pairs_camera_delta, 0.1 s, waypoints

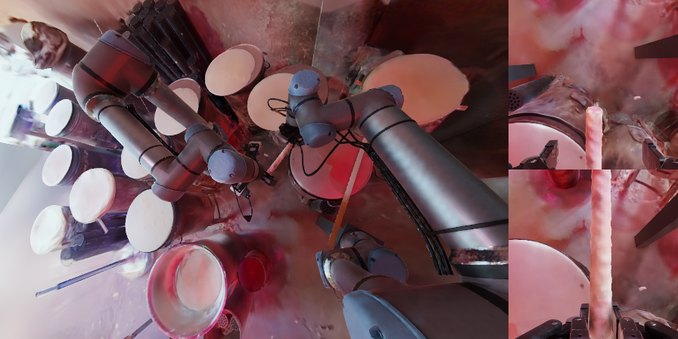R 172 -122 655, 14 33 94, -75 -58 31, 26. L 40 10 602, 34 5 94, -76 -58 31, 88. Camera 1595, -24 -20 -95

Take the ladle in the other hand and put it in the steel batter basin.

R: position x=+0 y=+0 z=+0 rotation rx=-0.1 ry=-0.2 rz=-0.5 grip=-26 | L: position x=+2 y=+3 z=+0
